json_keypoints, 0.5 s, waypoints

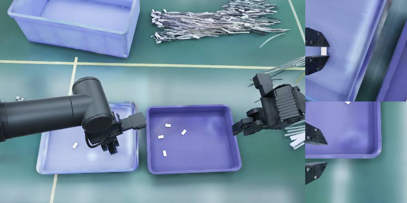R 394 -364 99, 0 13 -99, 1 -99 -13, 36. L 367 99 23, -1 0 -100, -94 -35 1, 19. Camera 160 -8 872, 42 -5 -91, -3 -100 4
{"right": {"points": [394.0, -379.4, 218.4, 394.2, -336.0, 103.0, 394.7, -391.7, 95.7]}, "left": {"points": [367.8, 98.3, 143.2, 348.6, 91.8, 23.3, 385.3, 105.5, 23.1]}}

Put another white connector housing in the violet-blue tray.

{"right": {"points": [394.6, -379.2, 217.9, 394.8, -335.8, 102.6, 395.4, -391.2, 95.3]}, "left": {"points": [372.3, 98.6, 183.2, 362.6, 95.0, 63.3, 381.3, 102.0, 63.2]}}
